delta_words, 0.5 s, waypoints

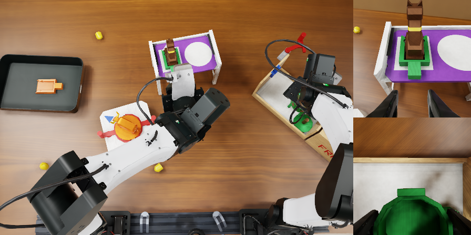R 381 826 321, 33 90 30, 71 -2 -70, 64. L 2 730 328, -18 48 86, 98 1 20, 30. Camera 903, 0 95 30, 100 0 0

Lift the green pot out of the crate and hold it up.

R right 4 up 26 away 13 tipaway 4 tipright 2 close 12 L right 0 open 1
